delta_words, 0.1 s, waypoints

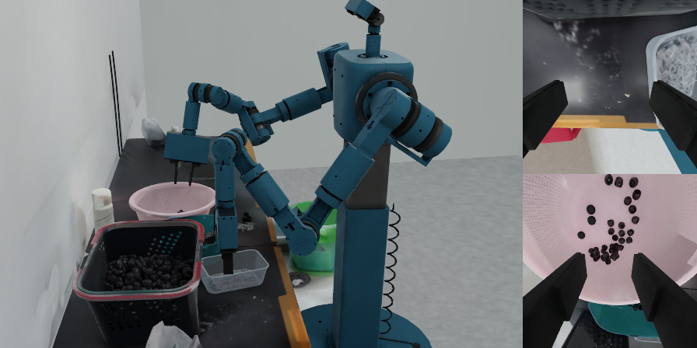R -258 702 1859, -15 98 -16, 99 16 4, 40. L -86 728 1350, 1 100 0, -12 1 99, 72. Camera 863, 0 34 94, 100 0 0

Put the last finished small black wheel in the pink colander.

done
